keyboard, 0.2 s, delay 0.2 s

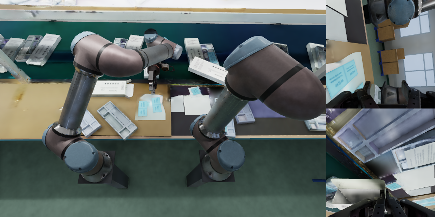R 413 816 616, -62 71 33, -47 0 -88, 3. L -44 815 564, -5 24 -97, -14 -96 -23, 64. Camera 930, 2 87 49, 100 -2 0

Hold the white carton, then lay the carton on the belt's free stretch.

R> a29 r3 s22 q8 x3 L> d2 r1 w4 k1 q1 x1
